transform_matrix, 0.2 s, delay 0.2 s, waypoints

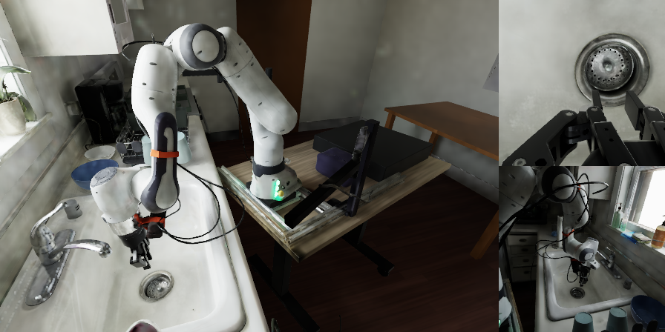R 505 30 -87, -11 3 -99, 39 92 -1, 30. Camera 541 676 605, -48 -71 -51, -83 56 0
matrix: -0.915 0.389 -0.107 0.505 0.388 0.921 0.031 0.030 0.110 -0.013 -0.994 -0.087; gripper: 0.030

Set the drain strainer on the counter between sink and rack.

matrix: -0.912 0.392 -0.121 0.507 0.390 0.920 0.040 0.039 0.127 -0.011 -0.992 -0.103
